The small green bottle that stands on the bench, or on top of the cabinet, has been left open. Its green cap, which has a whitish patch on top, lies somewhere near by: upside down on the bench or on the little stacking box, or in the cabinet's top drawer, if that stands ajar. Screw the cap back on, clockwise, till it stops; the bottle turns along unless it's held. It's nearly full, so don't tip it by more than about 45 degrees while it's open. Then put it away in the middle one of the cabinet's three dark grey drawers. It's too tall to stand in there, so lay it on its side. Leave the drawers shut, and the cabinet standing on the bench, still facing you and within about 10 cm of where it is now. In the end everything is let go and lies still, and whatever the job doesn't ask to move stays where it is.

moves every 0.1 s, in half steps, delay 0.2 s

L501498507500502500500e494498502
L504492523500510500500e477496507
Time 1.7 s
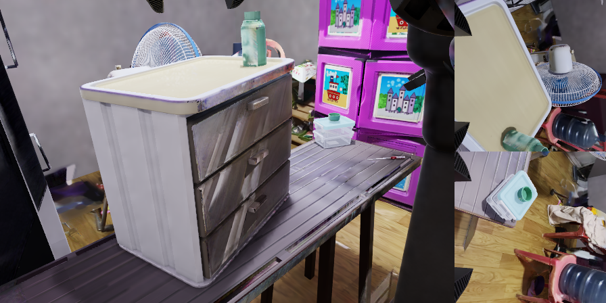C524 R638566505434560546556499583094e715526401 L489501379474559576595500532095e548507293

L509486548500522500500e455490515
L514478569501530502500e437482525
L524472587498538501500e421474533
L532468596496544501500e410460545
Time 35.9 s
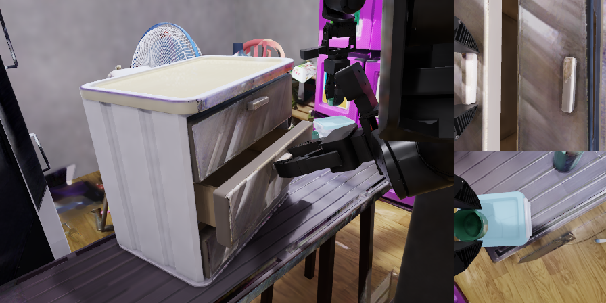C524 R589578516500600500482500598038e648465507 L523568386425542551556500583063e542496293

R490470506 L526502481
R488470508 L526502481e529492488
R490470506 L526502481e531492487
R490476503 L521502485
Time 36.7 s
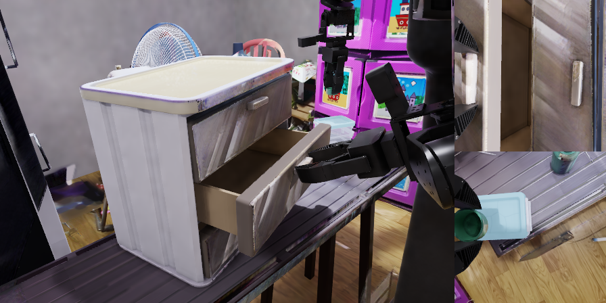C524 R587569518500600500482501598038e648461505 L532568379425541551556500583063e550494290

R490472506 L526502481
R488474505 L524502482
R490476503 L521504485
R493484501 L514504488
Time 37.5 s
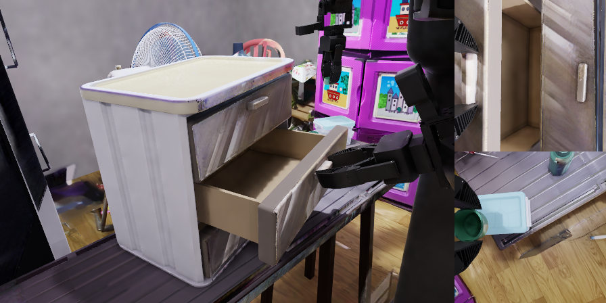C524 R586560520500600500482500598038e648457504 L540568374425541552556500583063e556492288

R491484502 L512504490
R494486502 L512502490
R493486501 L512502490
R493488501 L512504490
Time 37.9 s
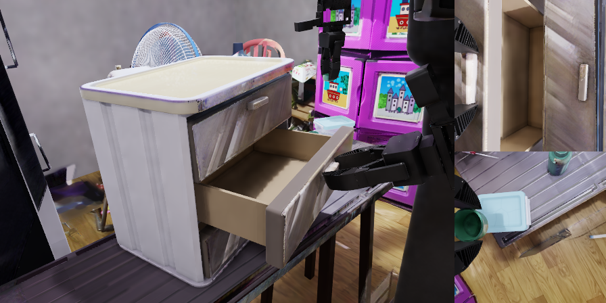C524 R585558521500600500482500598038e648455503 L542568373425541552556500583063e558492288

R493488501 L511504491
R496488501 L509502492
R494488500 L509502492
R494490500 L511502491
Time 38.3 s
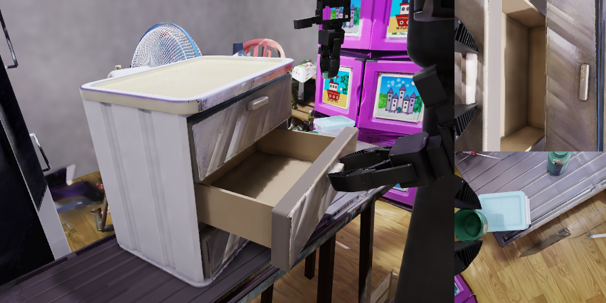C524 R585556521500600500482500598038e648455503 L544568372425541552556500583063e559492287

R493490501 L511504491
R494488502 L511504491
R494488500 L511502491
R494488500 L509502492
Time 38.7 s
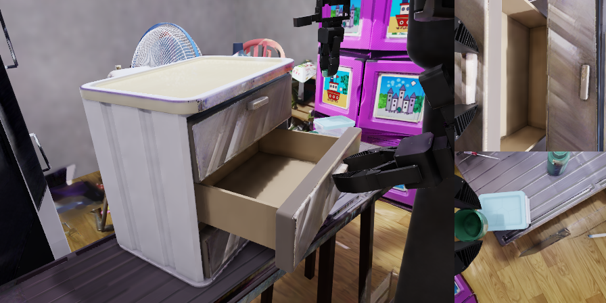C524 R584554521500600500482500598038e648454502 L545568371425541552556500583063e560491287

R494488500 L509504492
R494490500 L509504492
R494494500 L506502495e513494497
R496496498 L505502496
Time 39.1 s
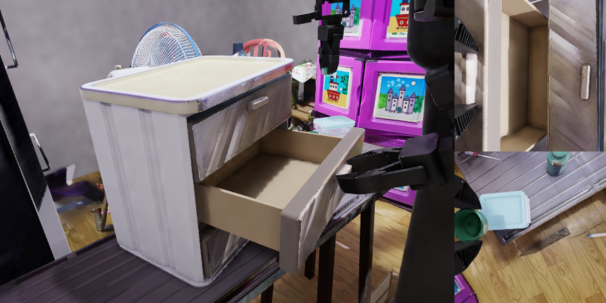C524 R584553522500600500482500598038e648453502 L547568370425541552556500583063e561491287

R496498498 L502504496
R496498498 L502504496
R496498498 L502502496
L502502496
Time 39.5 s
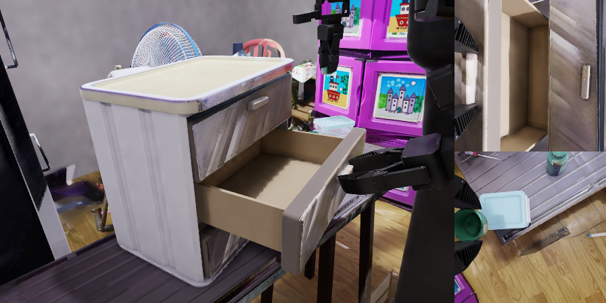C524 R584552522500600500482500598038e648453502 L547568369425541552556500583063e563490287

L500502497
L500502497
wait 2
L502502499499500498520
L502502499499500498520
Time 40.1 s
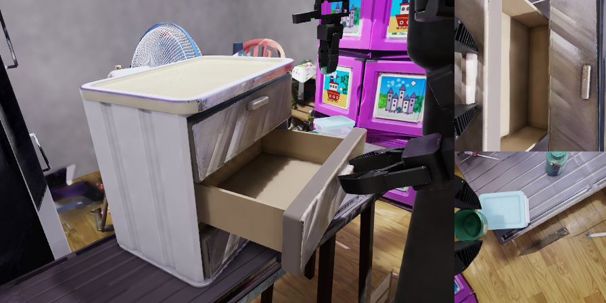C524 R583552522500600500482500598038e648453502 L547568369425541552556499583063e563490287

L500500500500500500517
L498498501501500502508
L500498503
L500498503
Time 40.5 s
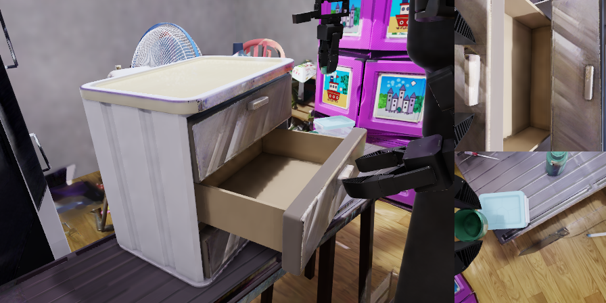C524 R583552522500600500482500598038e648453502 L547569369425543551556500583081e563490287

hold
hold
R499496498500500503490 L503488500502502499478
R498494494498498507490 L509476498503502497478
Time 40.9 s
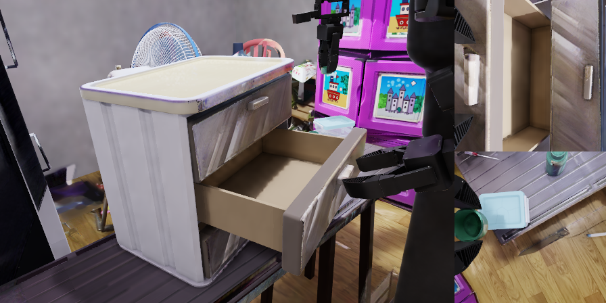C524 R583552522500600500482500598038e648453502 L547569369425542551556500583082e563490287

R496492493498496510490 L512472495503504497482
R496492495498496510490 L512474495503504497492
R496492495498496510490 L512474495503504497500
R498492494498496507490 L509476495
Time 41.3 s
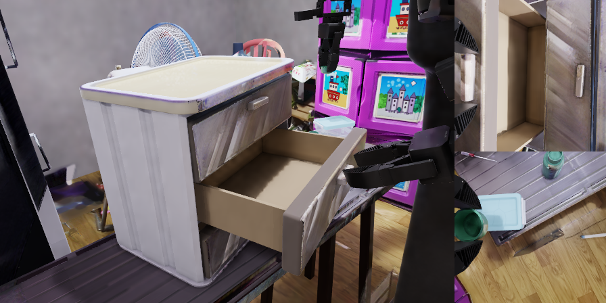C524 R583551521495600499480500598038e651453503 L549564368427542553558497581061e560487287

R495490491496496511490 L508478501507510496500
R494488490496494517490 L511474507512518492500
R497486490497494518490 L514476507513520491500
R498490491498496510490 L510486502508512494500e477488507
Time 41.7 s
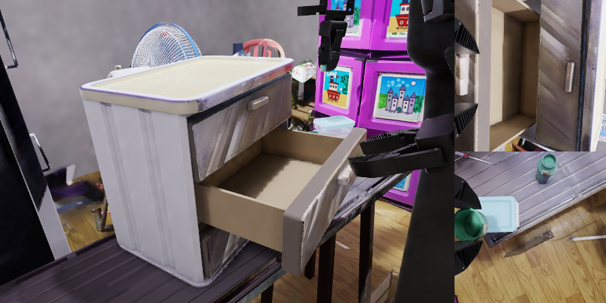C524 R582549519488599496477501597038e657453503 L551559368430541559562492578060e556483288

R496490493498496510490 L510488505507512496500e478490508
R494488490496494517490 L509482508510516494500
R495486488494492518490 L512478511513520491500
R498492491498496510490 L510486505508512494500
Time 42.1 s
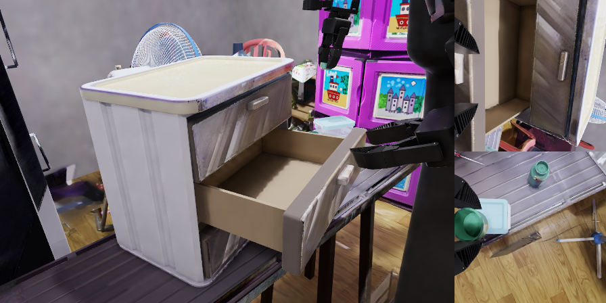C524 R581547518478597493474501597038e664455504 L553555370439538569569483570060e549481290

R497492490498496510490 L509488508506512495500
R495488488496494514490 L510482515510518494500
R495486488496494517490 L510480518513520491500
R498490491496496511490 L508488509509512495500
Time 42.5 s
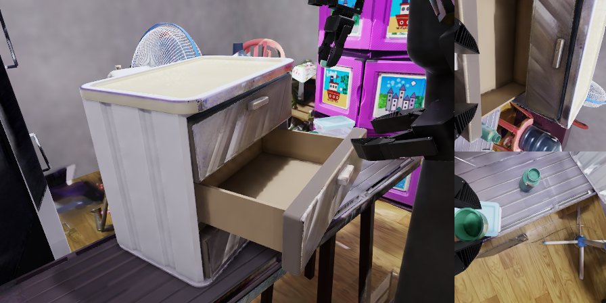C524 R580546516470595490471501596038e671457504 L555551372449536578575475561060e541481293

R498490491498496510490 L508492512506512495500
R495488491498494513490 L510488521509516492500
R495488488497494515490 L508486522512516492500
R497490490498496513490 L506486519509514495500
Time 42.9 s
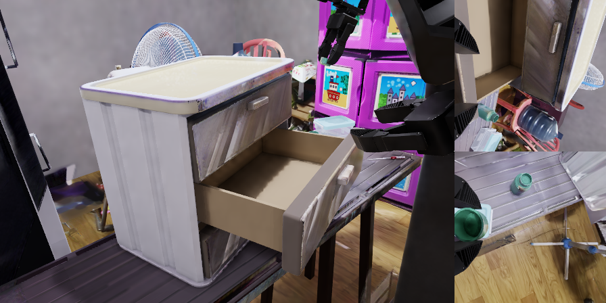C524 R579543514462591487467500595038e677460504 L556548376459532586580467550060e535481297

R497490490496496511490 L506492519508512494500
R497488490496496511490 L507490523506512492500
R498490491498496513490 L508490528509514492500
R497490490498496513490 L506488526509512492500
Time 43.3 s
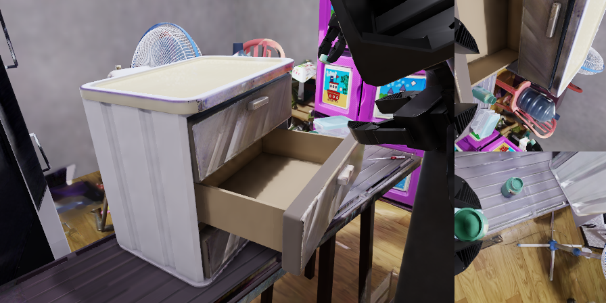C524 R578541512454587483465499593038e683463503 L558545380469527591583460540060e530482300

R499492490498496510490 L504492520506510495500
R501494492497496508490 L504494520506508495500
R499494490497496508490 L505494525506510495500
R499496490497498508490 L506492529508510494500
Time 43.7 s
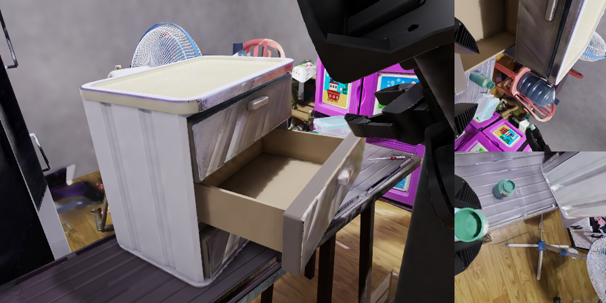C524 R578539511448583481462498593038e688466503 L559543385478523595584455530060e527482302

R499496490497496508490 L505494527506510495500
R499496493498496510490 L506494529506510495500
R501498492498498507490 L504494523506508495500
R501498492497498505490 L505494525506508495500
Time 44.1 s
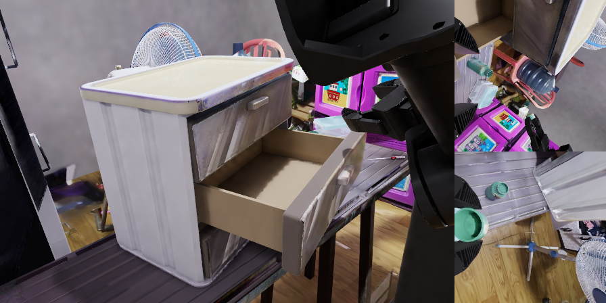C524 R577537509443579478460497592038e691468502 L560542391487519597584450522060e525482303

R499496493498496507490 L505496527505508496500
R501496492498498507490 L505494530505508496500
R501496492498498507490 L505494530505508493500
R499496490498496507490 L506496529505508493500
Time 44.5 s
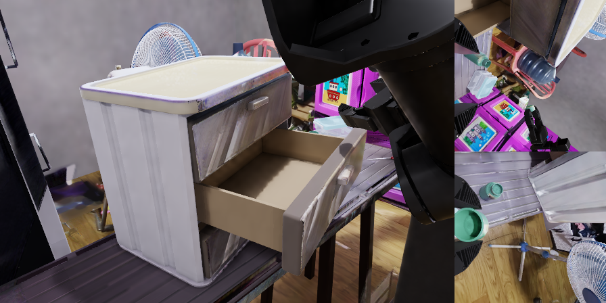C524 R577536508439576476459496591038e693471501 L561541396493516598584447515060e524483304

R501498492497496508490 L506496529505508496500
R501498492497498508490 L506494529505508496500
R502500493 L503494519505506496500
R499498493498498504490 L503496519503504497500
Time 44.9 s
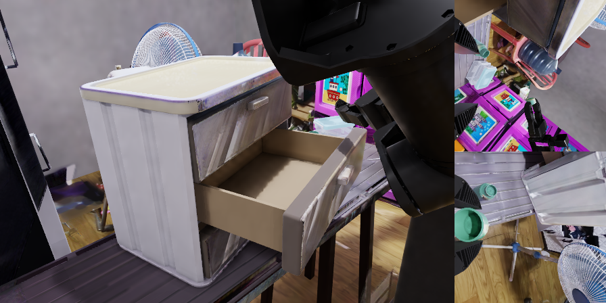C524 R576535507435572474457495590038e696473501 L562540402499513599582444508060e523484305

R499496493500498506490 L505498525503504497500
R502496493498498507490 L506496532505506496500
R501496492498496507490 L506496532505508496500
R501498492497496505490 L505494530506508498500
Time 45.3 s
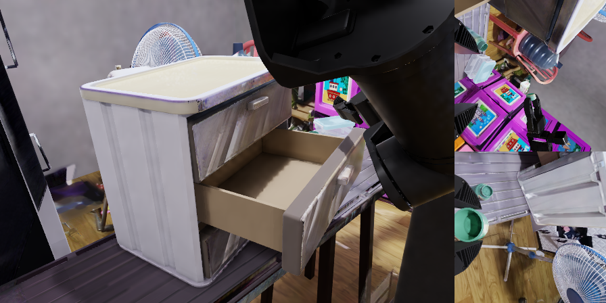C524 R576534506433569472457494590038e697474500 L563540406503511599581442504060e522485306

R501498492497498505490 L505494530506506498500
R500498494498498507490 L505494530505506496500
R500498494498498507490 L505494527503506497500
R501498492497498505490 L505494527503506497500
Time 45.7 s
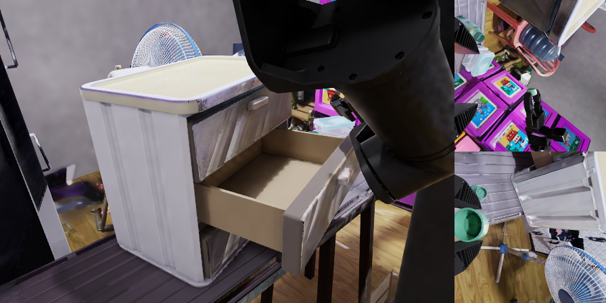C524 R576532505430565470455493589038e699476499 L564540412509508599580440498060e520488307

R501496492497498505490 L506494529503506497500
R501496492498498507490 L505492530504504499500
R501498492498498507490 L505492530504504499500
R501498489498498507490 L508494530503506497500
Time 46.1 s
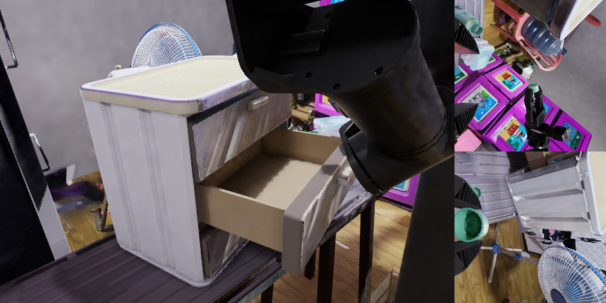C524 R576531504428561468455492589038e701477499 L565539418513507599579439494060e519490308

R501496492500496506490 L508494530503506497500
R501496492498496507490 L506494532504506499500
R500496494497498505490 L505494527504506499500
R502500496498500504490 L506492526
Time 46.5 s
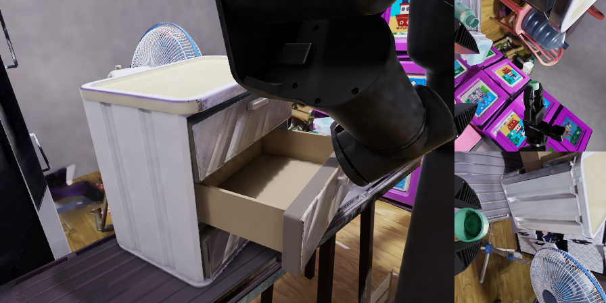C524 R575530502425557466453490588038e702479498 L567539423516505599578438490060e518493310

R500496494498498507490 L508492528502504499500
R501496492498498507490 L509492529502506499500
R501498492497498505490 L506492529502506499500
R501496492498498507490 L506492529
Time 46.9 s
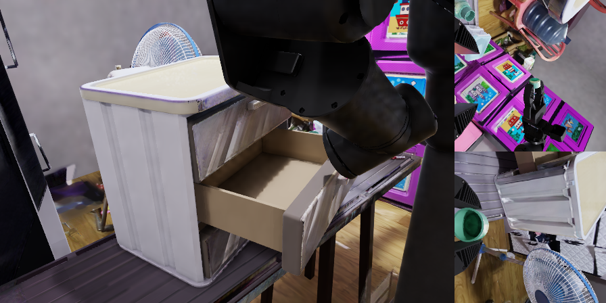C524 R575528501423553465453489587038e703480497 L568538429520504598577437487060e516497312

R501496492498498507490 L508492530503506500500
R501496492498498507490 L509492529502506499500
R501498492498498504490 L506492526503504500500
R501498492498498504490 L506490526500504500500
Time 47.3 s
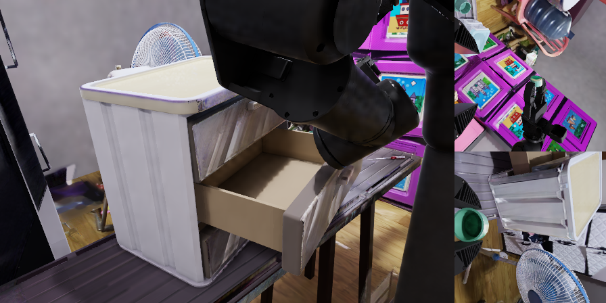C524 R575527500421549463452488587038e704481497 L569538435523504597576437484060e514499315

R501494492498496507490 L508492528498506501500
R501496492498496507490 L509486529
R500498494498498507490 L508488528500504500500
R502496493498498507490 L508488528497506500500
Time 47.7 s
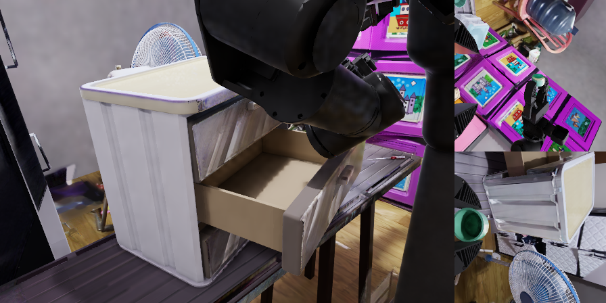C524 R575525498420545461451487586038e705482496 L571537440526504596576437482060e513502318

R502496493498500507490 L509488529498506501500
R500496494498498507490 L509486529501506502500
R501498492497498505490 L508488525
R500498494498498504490 L507486523497504500500
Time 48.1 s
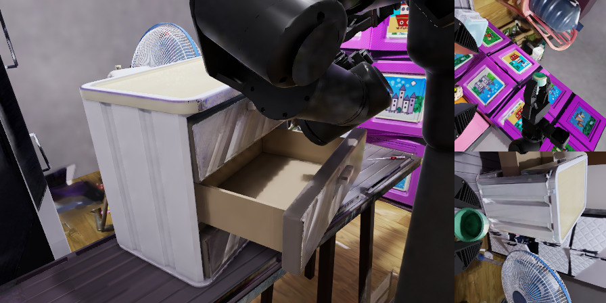C524 R575524497418540460451485586038e705483496 L572535445530506595575437480060e511503322

R501496492498498507490 L508486525494508500500
R501496492498498507490 L506478526497508503500
R502496493497498505490 L506478526498506501500
R500494494498498507490 L509480526497506500500
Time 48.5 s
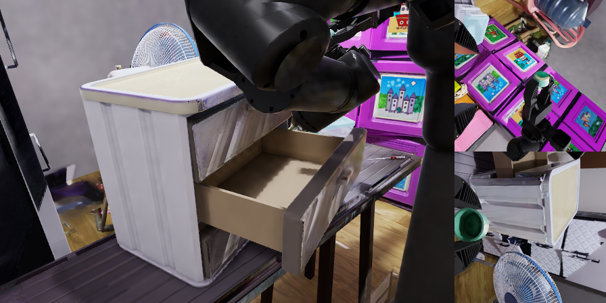C524 R574522496417536458450484585038e706484496 L574534450534509594574436480060e509504325

R500496494498498507490 L509482526496508501500
R500498494498498507490 L506478526496508501500
R502498496 L504482520
R502498493497500505490 L504480517497506500500
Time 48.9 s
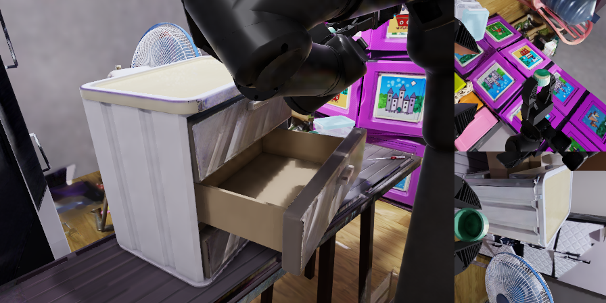C524 R574521494416531456449482584038e706484496 L575531455538513592573435479060e507504329

R501492492497498508490 L503480519492510497500
R501494489498496510490 L500470521494510500500
R499494490498498510490 L497472524494508500500
R499496490498498507490 L498474523493510498500
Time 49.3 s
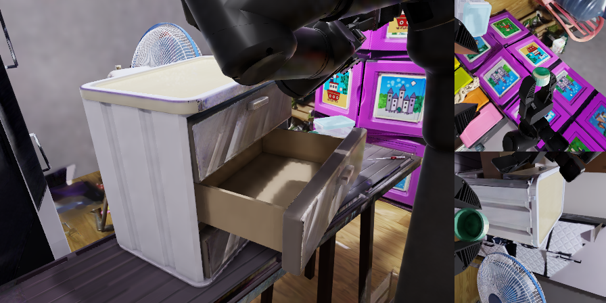C524 R574519493415526454449481584038e706485495 L576528459543517589571433478060e505502333

R502494490498496507490 L498476520496508498500
R502492490497496508490 L493474519496508498500
R501494489498498510490 L494476518492510494500
R500492487498498510490 L488472520492510494500
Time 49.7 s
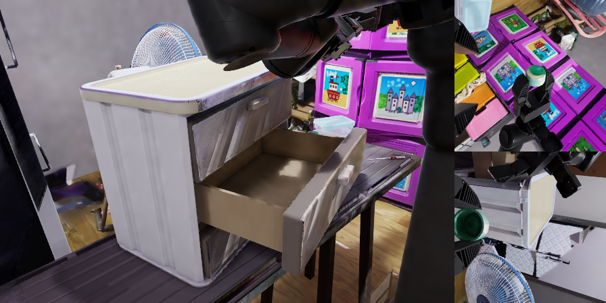C524 R574517491414519452449478583038e705485496 L576523463549521585568430478060e503499337

R500492487498496510490 L490472519493510495500
R499492490498496510490 L489474518495508497500
R501494489497496508490 L489474515494510492500
R501492489496496511490 L487474516492510491500
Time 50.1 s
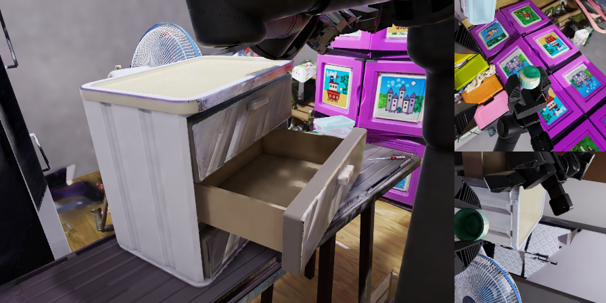C524 R574514489414512450449476582038e704486497 L574519466556524579563425478060e501496341

R500490487496498511490 L484472519494510492500
R500494487496498511490 L487472516495510491500
R502494487497496508490 L488478513496506493500
R502498490498496507490 L488482510495506494500
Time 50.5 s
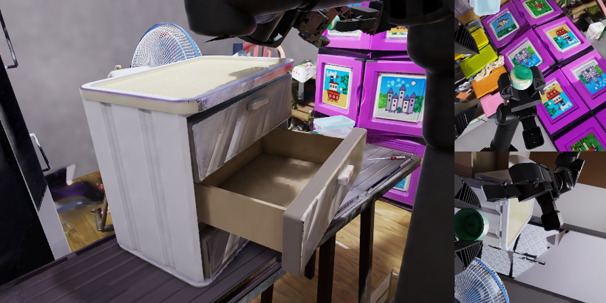C524 R574512487414504448449473582038e702486498 L573514468564524573556420478060e499493345

R501492492498498510490 L488480510494508492500
R499494490498498507490 L488480513495508491500
R501496489498498507490 L489482512495506491500
R501494492498498507490 L489484509496506493500
